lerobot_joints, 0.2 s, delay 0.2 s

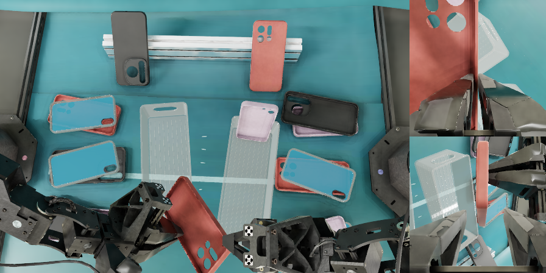R joints 33 -13 18 -29 49 -46, -158 -72 282, 0 71 -70, -1 70 71, 33. L joints -26 -4 25 33 30 -3, -148 29 197, -4 -72 -69, -70 52 -49, 3. Camera -158 -31 790, 28 3 -96, 4 -100 -2
{"right_j1.pos": 33.1, "right_j2.pos": -13.2, "right_j3.pos": 17.6, "right_j4.pos": -29.5, "right_j5.pos": 49.0, "right_j6.pos": -45.6, "right_grip.pos": 48, "left_j1.pos": -25.8, "left_j2.pos": -4.4, "left_j3.pos": 24.6, "left_j4.pos": 33.3, "left_j5.pos": 30.2, "left_j6.pos": -2.7, "left_grip.pos": 4}

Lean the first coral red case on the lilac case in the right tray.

{"right_j1.pos": 32.0, "right_j2.pos": -12.0, "right_j3.pos": 18.7, "right_j4.pos": -30.8, "right_j5.pos": 45.1, "right_j6.pos": -44.2, "right_grip.pos": 49, "left_j1.pos": -26.0, "left_j2.pos": -4.9, "left_j3.pos": 24.2, "left_j4.pos": 33.4, "left_j5.pos": 30.0, "left_j6.pos": -3.3, "left_grip.pos": 0}
